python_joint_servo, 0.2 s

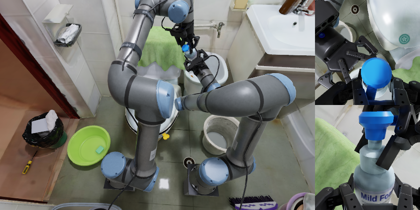R joints -69 -108 -126 57 91 -41, 628 -131 761, 93 37 6, 25 -72 65, 65. L joints -103 -115 -48 -107 77 197, 596 -106 798, -6 -21 -98, 50 84 -21, 41. Camera -179 28 1376, 56 2 -83, 6 -100 2
right.servo_j([-1.210, -1.887, -2.200, 1.001, 1.591, -0.721])
right.gripper.move(0.065)
left.servo_j([-1.796, -2.011, -0.844, -1.874, 1.352, 3.433])
left.gripper.move(0.041)

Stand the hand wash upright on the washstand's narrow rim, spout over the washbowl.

right.servo_j([-1.209, -1.886, -2.203, 1.001, 1.590, -0.721])
right.gripper.move(0.026)
left.servo_j([-1.797, -2.013, -0.840, -1.877, 1.351, 3.433])
left.gripper.move(0.081)
